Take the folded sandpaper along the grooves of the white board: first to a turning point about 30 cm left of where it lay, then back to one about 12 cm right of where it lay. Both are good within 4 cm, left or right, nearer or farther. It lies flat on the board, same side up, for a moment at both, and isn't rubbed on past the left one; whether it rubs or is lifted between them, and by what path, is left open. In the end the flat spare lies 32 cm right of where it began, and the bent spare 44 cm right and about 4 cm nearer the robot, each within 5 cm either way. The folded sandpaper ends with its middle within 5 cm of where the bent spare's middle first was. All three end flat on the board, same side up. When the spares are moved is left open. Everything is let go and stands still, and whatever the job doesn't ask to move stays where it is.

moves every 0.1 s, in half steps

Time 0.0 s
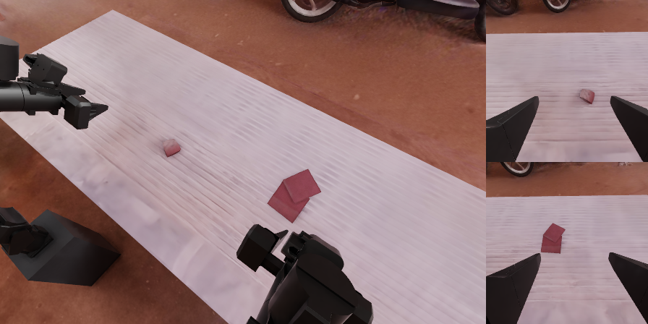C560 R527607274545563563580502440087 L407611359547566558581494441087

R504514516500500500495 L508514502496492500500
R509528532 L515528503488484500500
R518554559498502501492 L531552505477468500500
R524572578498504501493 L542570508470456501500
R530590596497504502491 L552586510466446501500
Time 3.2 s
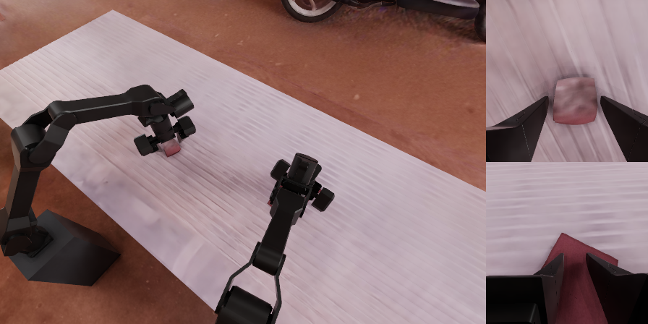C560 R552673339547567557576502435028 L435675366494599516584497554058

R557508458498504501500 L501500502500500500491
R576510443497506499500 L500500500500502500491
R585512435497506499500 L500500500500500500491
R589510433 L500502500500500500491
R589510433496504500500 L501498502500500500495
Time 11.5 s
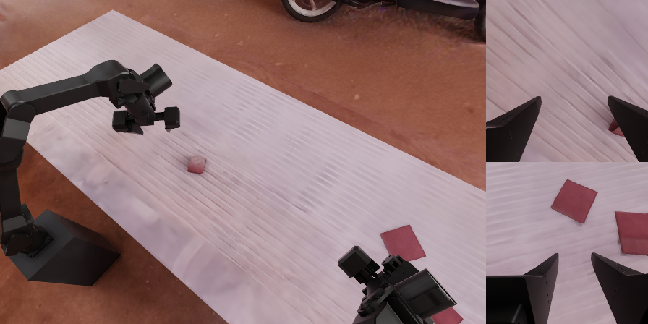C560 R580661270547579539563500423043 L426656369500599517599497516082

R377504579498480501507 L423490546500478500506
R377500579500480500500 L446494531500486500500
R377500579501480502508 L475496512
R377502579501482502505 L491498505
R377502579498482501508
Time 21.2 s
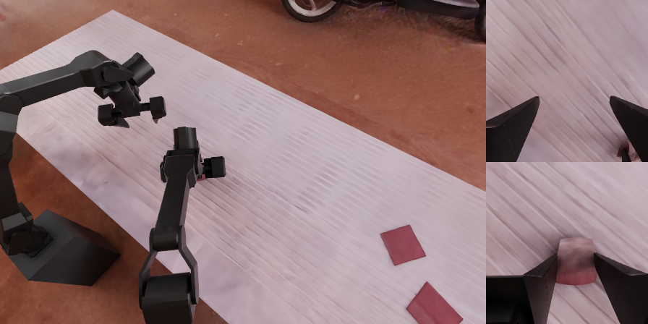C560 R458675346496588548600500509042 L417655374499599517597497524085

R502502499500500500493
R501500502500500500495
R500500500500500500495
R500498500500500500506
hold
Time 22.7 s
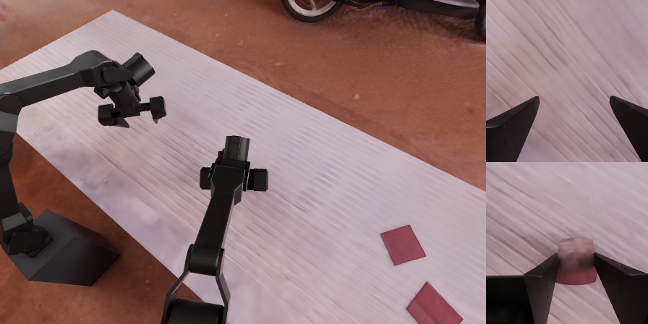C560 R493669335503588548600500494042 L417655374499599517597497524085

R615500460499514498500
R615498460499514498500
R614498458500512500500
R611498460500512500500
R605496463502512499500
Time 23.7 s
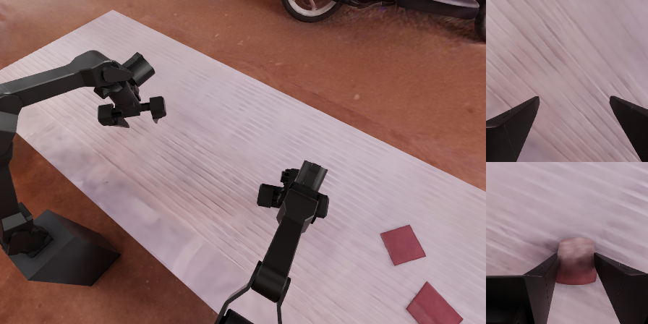C560 R532674322511588547598500478042 L417655374499599517597497524085

R500506500
R500498500500500500525
R500498500500500500525
R498498501500500500515
hold
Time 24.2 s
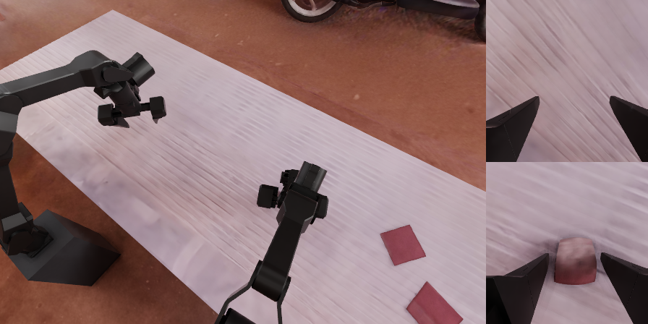C560 R532674322510588547598500478066 L417655374499599517597497524085

R500484500
R499470498
R498444492
R496426484
R492430461500500500515
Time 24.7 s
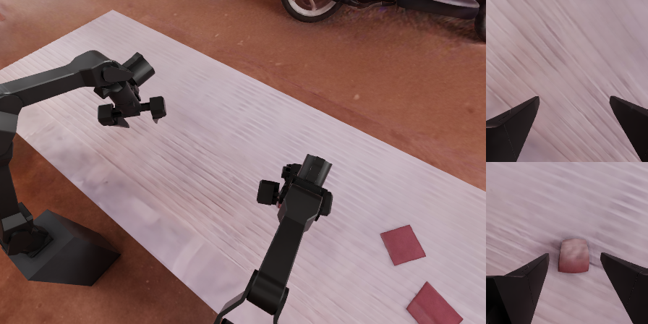C560 R531663320510588547598500478070 L417655374499599517597497524085

R491442443500500500515
R490462450500500500511
R491474464
R495488482
R499498494
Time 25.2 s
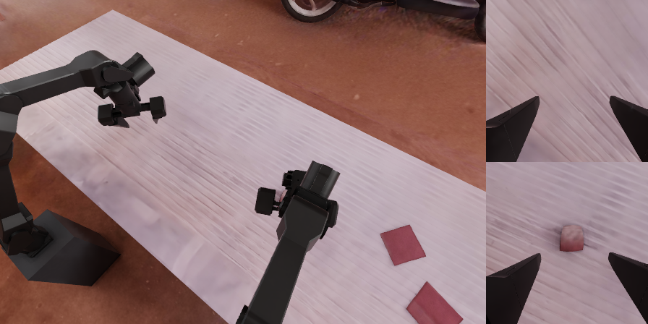C560 R529655311511587547598500478086 L417655374499599517597497524085

hold
hold
hold
hold
hold
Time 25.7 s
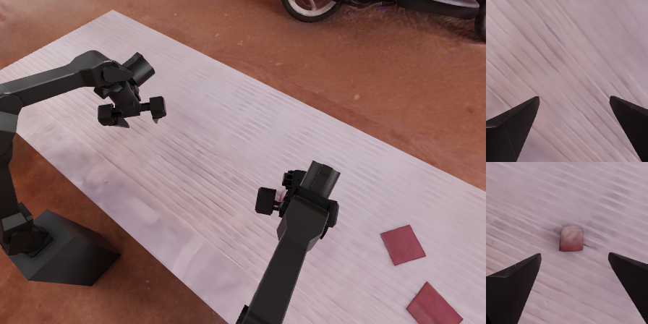C560 R529654311511587547598500478086 L417655374499599517597497524085

hold
hold
hold
hold
hold
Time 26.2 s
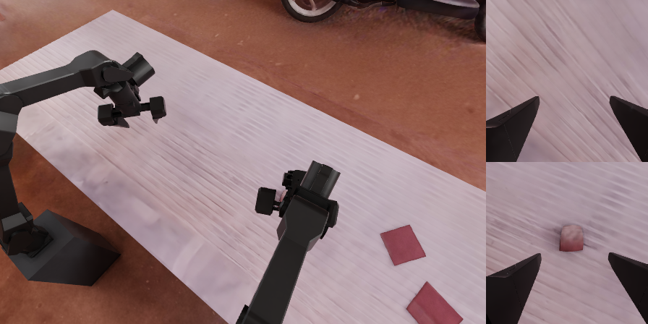C560 R529655311511587547598500478086 L417655374499599517597497524085

hold
hold
hold
hold
hold
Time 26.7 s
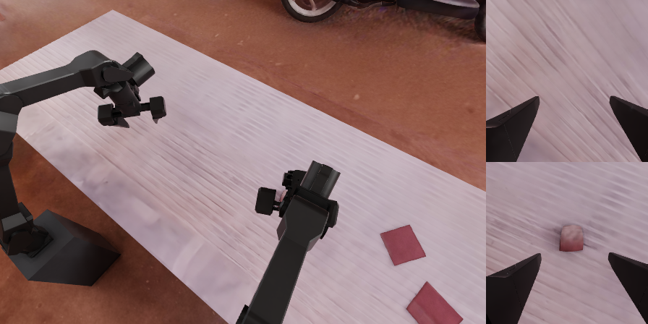C560 R529655311511587547598500478086 L417655374499599517597497524085

done
